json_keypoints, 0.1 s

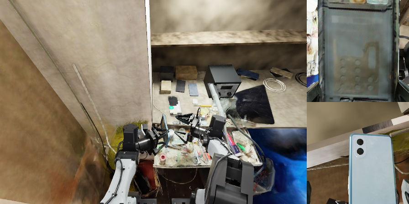R 328 -78 148, 49 86 -14, -28 0 -96, 98. L 264 -8 141, 42 -85 -31, 32 -18 93, 77. Camera -61 32 802, 64 1 -77, -1 -100 -2
{"right": {"points": [270.1, -181.5, 164.2, 345.1, -78.3, 204.3, 311.8, -77.7, 90.9]}, "left": {"points": [213.6, 93.6, 178.3, 279.7, -17.4, 185.8, 248.7, 0.5, 95.5]}}

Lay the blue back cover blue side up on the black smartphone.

{"right": {"points": [268.9, -170.6, 164.6, 343.6, -67.4, 205.2, 311.5, -67.0, 91.5]}, "left": {"points": [218.0, 100.5, 180.2, 278.1, -9.5, 203.7, 254.5, -6.2, 120.6]}}
